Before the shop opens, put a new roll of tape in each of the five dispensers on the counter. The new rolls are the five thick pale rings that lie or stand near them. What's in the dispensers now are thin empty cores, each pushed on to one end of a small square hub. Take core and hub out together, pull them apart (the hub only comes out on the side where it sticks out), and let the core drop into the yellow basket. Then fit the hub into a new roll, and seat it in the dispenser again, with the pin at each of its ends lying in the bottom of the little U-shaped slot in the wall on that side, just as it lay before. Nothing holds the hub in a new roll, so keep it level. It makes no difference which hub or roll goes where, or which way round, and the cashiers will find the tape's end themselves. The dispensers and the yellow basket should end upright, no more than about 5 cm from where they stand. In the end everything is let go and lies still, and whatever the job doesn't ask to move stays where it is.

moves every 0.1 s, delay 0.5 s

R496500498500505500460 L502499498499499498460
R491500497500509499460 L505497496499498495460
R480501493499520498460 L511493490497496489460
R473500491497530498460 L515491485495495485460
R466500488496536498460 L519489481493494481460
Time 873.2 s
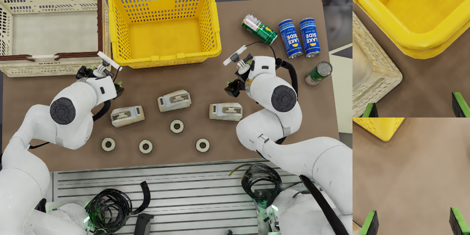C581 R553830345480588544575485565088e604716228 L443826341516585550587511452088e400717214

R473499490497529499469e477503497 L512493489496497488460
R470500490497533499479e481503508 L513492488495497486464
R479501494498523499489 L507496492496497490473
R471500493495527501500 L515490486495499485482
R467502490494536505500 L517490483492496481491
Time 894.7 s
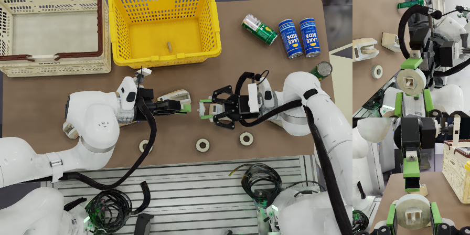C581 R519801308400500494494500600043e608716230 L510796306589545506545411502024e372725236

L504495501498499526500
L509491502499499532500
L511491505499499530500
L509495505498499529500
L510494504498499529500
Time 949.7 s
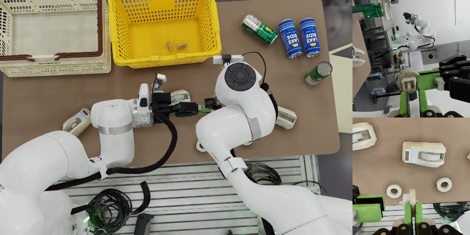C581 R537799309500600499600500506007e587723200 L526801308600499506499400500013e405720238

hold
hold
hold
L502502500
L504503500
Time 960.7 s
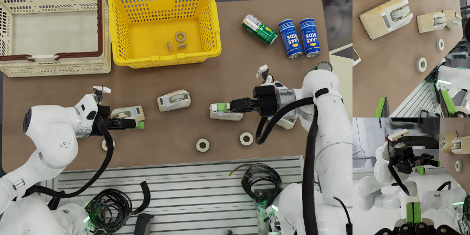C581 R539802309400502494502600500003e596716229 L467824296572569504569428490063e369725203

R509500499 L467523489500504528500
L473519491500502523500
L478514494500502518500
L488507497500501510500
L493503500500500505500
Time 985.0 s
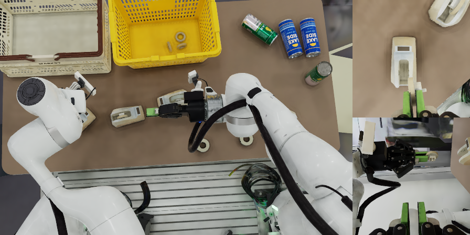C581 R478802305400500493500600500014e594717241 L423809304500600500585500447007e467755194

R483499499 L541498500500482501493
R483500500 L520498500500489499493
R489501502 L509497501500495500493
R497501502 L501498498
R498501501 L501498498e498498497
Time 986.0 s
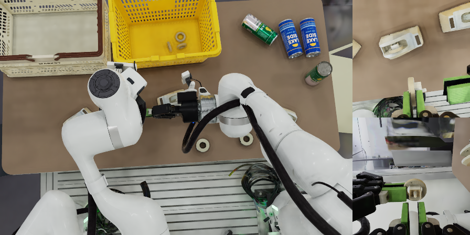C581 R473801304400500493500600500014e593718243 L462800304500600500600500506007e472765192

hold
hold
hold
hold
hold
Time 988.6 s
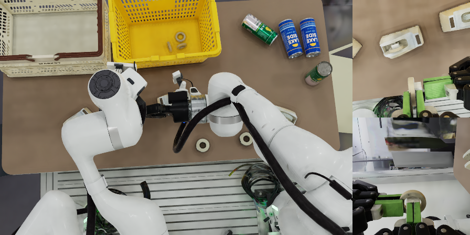C581 R466802305400499493499600500003e591719246 L462799304499600500600501506007e472764192

R531500499 L505478537
R516500499 L507483556
R507500499 L508493565
L511501569e489478561
L512500568e484480561
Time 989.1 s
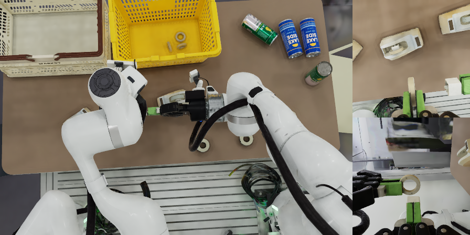C581 R483802306400499494499600500003e595717240 L462796307499600501600501506007e471762198

L512497566
L510498567
L510501564
L510500558
L508497539e475501545
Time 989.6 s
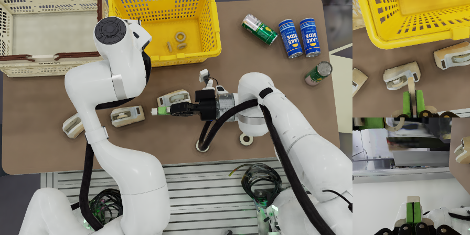C581 R487802306400499494499600500003e596717238 L466792339500600500600500506007e468754224

L507497526e479500531
L505498510
L502499503
hold
hold
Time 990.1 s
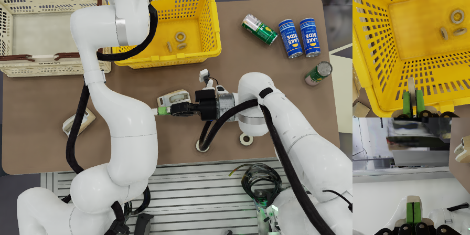C581 R487802306400499493499600500003e596717238 L469793369499600500600501506007e459753252

hold
hold
R507500500 L500499500500500499517
R514500500 L500499500500500499517
R523500500 L501499497500500498516
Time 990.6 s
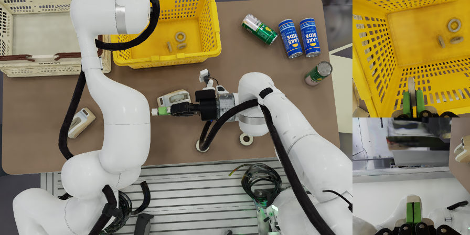C581 R487802306400499493499600500003e596717237 L471792372499600500600501506007e455753258

R526500499 L502500494500500497515
R517499499 L505503482501500489496
R506499500 L507505472501500483491
L507508457502500476492
L510508451502500473500
L510509447503499470500e480461434
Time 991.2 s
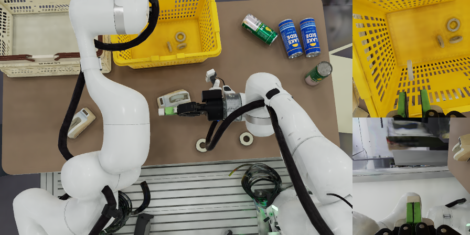C581 R495802306400500493500600500003e597716235 L471792370501600499600499506023e455750254

L509509448503500470500e472465440
L510508448502500471500
L510506449502499471500
L512505450503499471500
L511506448503499471500
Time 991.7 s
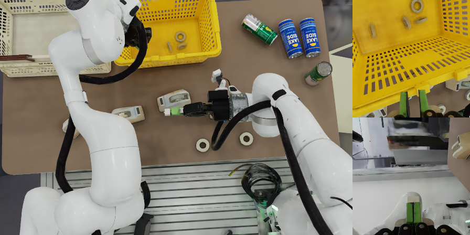C581 R497802306400499493499600500003e598716234 L476795350543590502590457505014e454739231

L509505451502500471500
L509505452502500471500e484495478
L507505463502499471500
L505504472502499472500
L503502488502500478500
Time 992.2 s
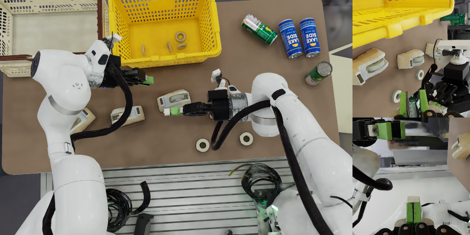C581 R497802306400499493499600500003e598716234 L482799323583555504555416504014e443728209

L501501497502500483500
L501500503501500491500
L500500502501500496500
L501498502
L501498501
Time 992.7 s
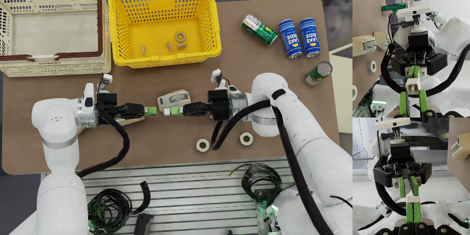C581 R497802306400499493499600500003e598716234 L485802304599509506509400501014e434724205

L500498501
L500498501
hold
hold
hold
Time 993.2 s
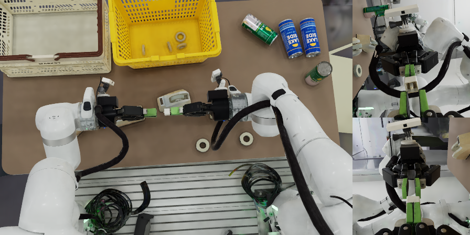C581 R497802306400499493499600500003e598716234 L485802305600501506501400500014e428721214

hold
L502501500
L503502500
L508502500
L511502501
L513501501
L511501501
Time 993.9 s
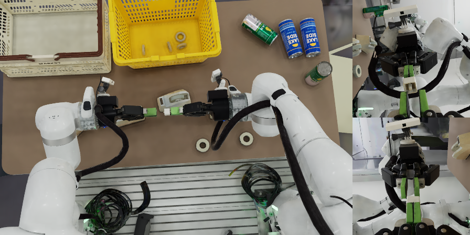C581 R497802306400499493499600500003e598716234 L485801305600500506500400500014e428721213

L507501501
L504501501
L503500501500500499486
L503500501500500500486
L502501501500500500488
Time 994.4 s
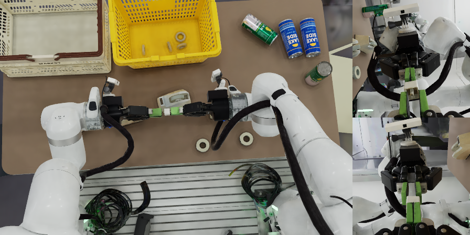C581 R497802306400499493499600500003e598716234 L490802305600501505501400500014e429721213

hold
hold
hold
hold
hold
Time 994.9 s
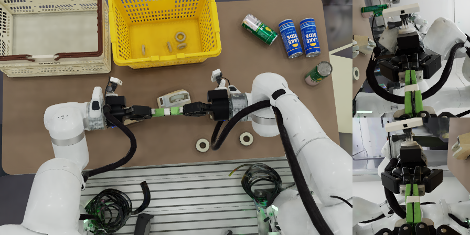C581 R497802306400499493499600500003e598716234 L491802305600500505500400500003e429721214

hold
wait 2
R501500499500500500514
R501500499500500500511
R502499499500500500511
R503499500
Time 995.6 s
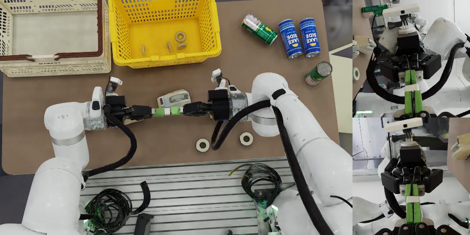C581 R497802306400499494499600500003e598716234 L491802305600500505500400500003e428721214

R510499501
R517499502
R527501502501500498500
R532503501501500497500
R534509498502500490540 L497500500
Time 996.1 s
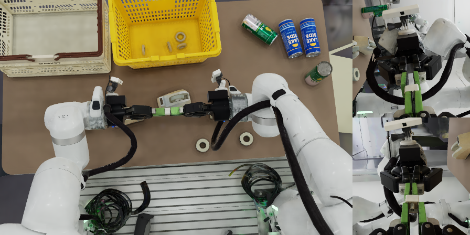C581 R497802306400499493499600500014e598716233 L492802305600500505500400500003e428721214

R533514495503500484540 L496500500
R533520492505500476540 L482500498
R535524490506500473536 L470499498
R537528490505499471527 L450499496
R537527490505498472517 L442499495
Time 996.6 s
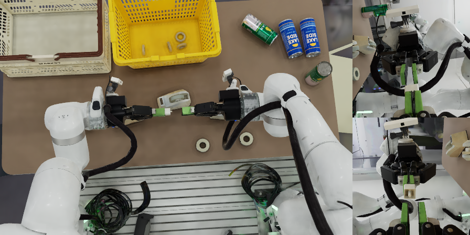C581 R509804306400506493506600502017e600716226 L492802305600500506500400500003e428721214

R538527491505498471508 L434499495
R538527490505498471500 L434498495
R538527490505498471500e494514469 L435498496
R538527491504498471500e492514474 L437498496
R538527491504497471500 L451499496e477498518
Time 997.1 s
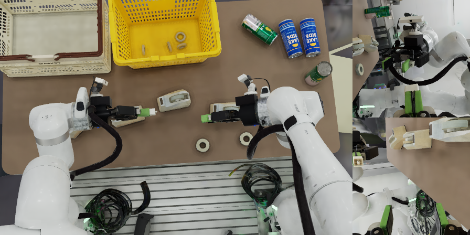C581 R527817301415552494551585513064e600720205 L473802305600500506500400500003e425720217

R538526490504497471500 L463499497e482499514
R538525491503497471500 L483500498
R538525491503497472500 L493500499
R529520495502498477500
R524515497502499483500
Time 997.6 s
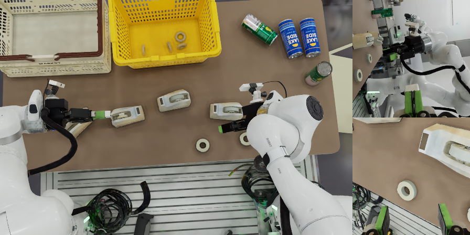C581 R546831295453588496585546524063e596727189 L440801303600500506500400500003e415718226

R514508499501499491500
R508503501501500496500
R504501501
R503500501
R503500501
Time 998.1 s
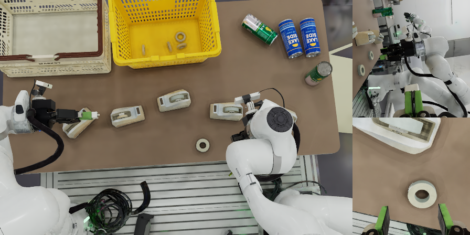C581 R561843291496600499595504532063e589732183 L436801302600500506500400500003e410718229

R502500501
R502500501
R502500501
hold
hold
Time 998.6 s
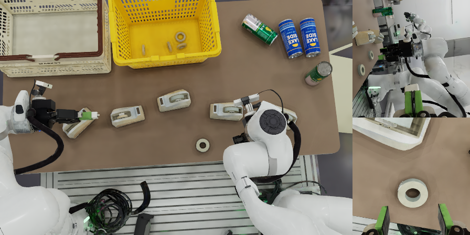C581 R563844291499600499595501532063e588733182 L436801302600500505500400500003e410718229

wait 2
R499502500
R498504500
R497510500
R497515500
R498520500
R499521501
R499518501
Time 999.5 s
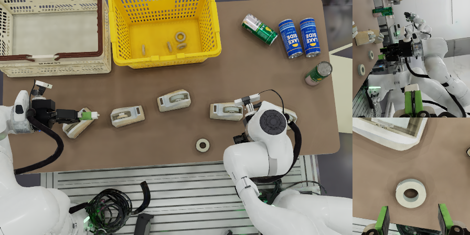C581 R563844291500600500595500532063e587733183 L436801302600500505500400500003e411718229

R499514501
R498508500e493499506
R498504500e493501501
R499502500500500500460
R499501499499500500460
